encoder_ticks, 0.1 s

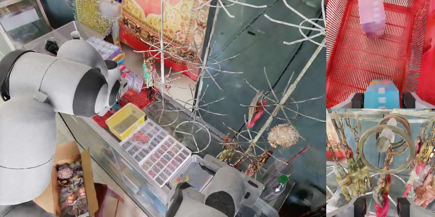R joints 65 35 -24 -128 40 204 44, 544 24 158, 73 12 -67, 16 -99 0, 35. L joints 13 37 19 -119 -9 156 -20, 486 638 51, -3 14 -99, 98 20 0, 42. Camera 147 -3 888, 46 42 -78, 68 -74 0
2791,2452,1775,593,2499,4374,2543,35,2196,2464,2268,692,1944,3825,1820,42

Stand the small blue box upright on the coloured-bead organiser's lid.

2793,2453,1773,594,2501,4375,2543,35,2196,2462,2269,690,1944,3821,1819,42
